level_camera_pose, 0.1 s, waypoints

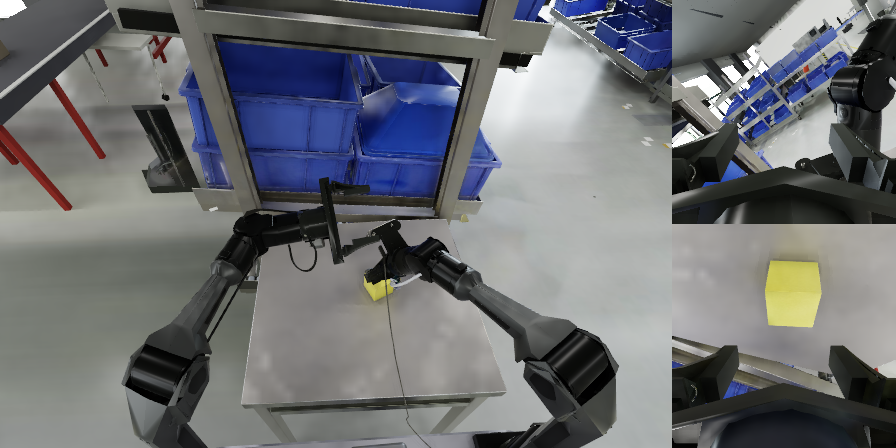R 104 682 479, -23 82 52, -89 5 -46, 83. L 47 461 440, 98 -3 19, 16 62 -76, 84. Camera 814, -2 74 67, 100 3 0
R526671370477582552411505454083 L512615360598497519516562424084

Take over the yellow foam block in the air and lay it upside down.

done
